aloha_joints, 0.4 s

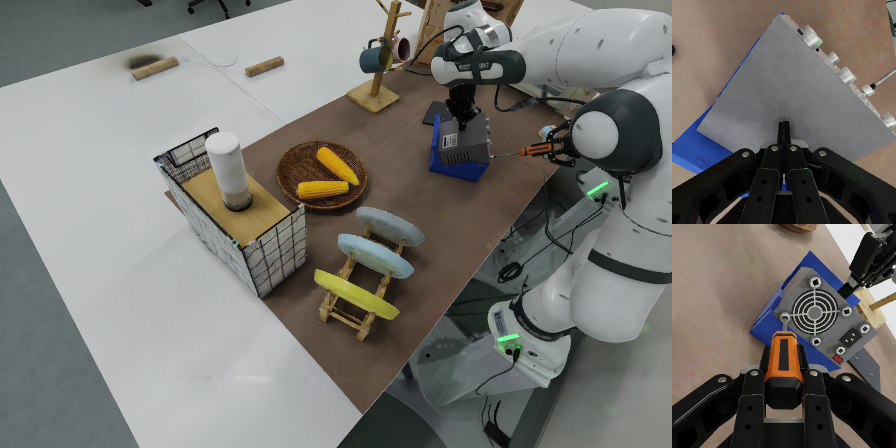R joints -3 -46 83 -149 134 185 -112, 265 25 157, 73 44 -52, 68 -50 54, 25. L joints 9 19 -40 -102 -9 104 82, 482 71 134, -33 -19 -92, -90 34 26, 0. Camera 254 958 743, 34 -44 -83, -72 -69 8
[0.150, 0.337, -0.698, -1.774, -0.150, 1.809, 1.436, 0.00, -0.055, -0.802, 1.456, -2.592, 2.344, 3.222, -1.949, 0.28]

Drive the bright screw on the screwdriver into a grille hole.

[0.144, 0.342, -0.701, -1.785, -0.150, 1.804, 1.432, 0.00, -0.082, -0.766, 1.423, -2.529, 2.584, 3.265, -1.744, 0.00]
